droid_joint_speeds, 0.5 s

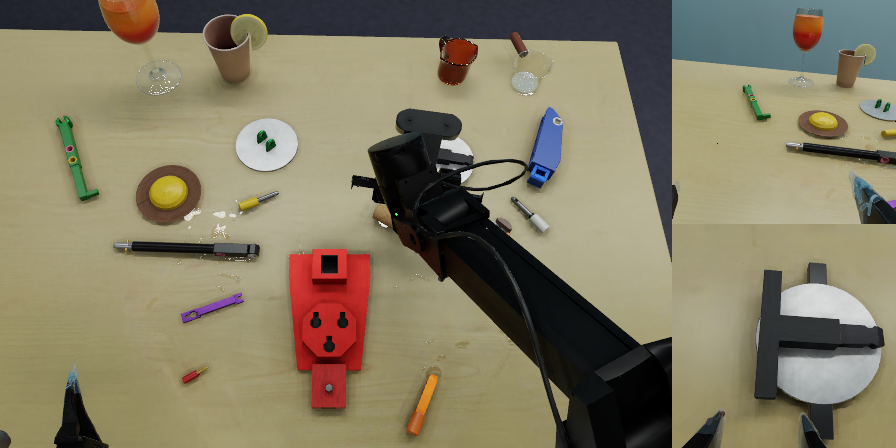R joints 25 128 100 -20 26 26, 551 -129 63, 70 -14 -70, -19 -98 0, 34. L joints 0 3 0 -2 -5 -5, 249 314 140, 99 7 -9, 8 -99 7, 88. Camera 158 -11 746, 42 0 -91, -1 -100 0

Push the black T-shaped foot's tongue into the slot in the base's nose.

[-0.05, 0.17, 0.14, 0.04, -0.03, -0.04, 0.61, 0.00, 0.00, 0.00, 0.00, 0.00, 0.00, 0.00]
